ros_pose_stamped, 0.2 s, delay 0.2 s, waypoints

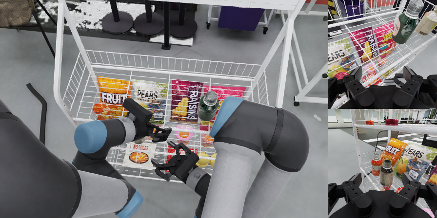R 434 29 179, 54 79 -28, 82 -57 0, 84. L 485 40 324, 52 -52 -68, -57 -80 18, 85. Camera 145 -27 1071, 47 7 -88, 14 -99 -1
right_pose: {position: {x: 0.4343, y: 0.0289, z: 0.1791}, orientation: {x: -0.707, y: -0.373, z: -0.532, w: 0.279}}
right_gripper: {position: 0.0844}
left_pose: {position: {x: 0.4854, y: 0.0402, z: 0.3241}, orientation: {x: 0.882, y: -0.244, z: 0.349, w: 0.198}}
left_gripper: {position: 0.0849}

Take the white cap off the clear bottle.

right_pose: {position: {x: 0.4206, y: 0.0073, z: 0.2071}, orientation: {x: -0.739, y: -0.417, z: -0.469, w: 0.246}}
right_gripper: {position: 0.0845}
left_pose: {position: {x: 0.4790, y: 0.0277, z: 0.3262}, orientation: {x: 0.845, y: -0.281, z: 0.395, w: 0.226}}
left_gripper: {position: 0.0850}
